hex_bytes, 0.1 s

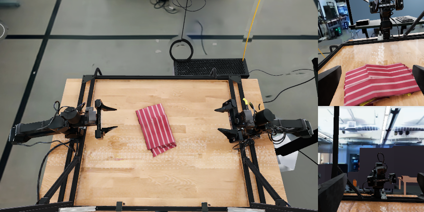R 250 750 276, -93 -36 -4, -4 -2 100, 80. L -214 846 319, 99 8 12, 11 13 -99, 80. Camera 1033, 0 91 41, 100 0 0

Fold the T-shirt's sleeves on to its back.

7F18188357D2787874000800800800800800800000
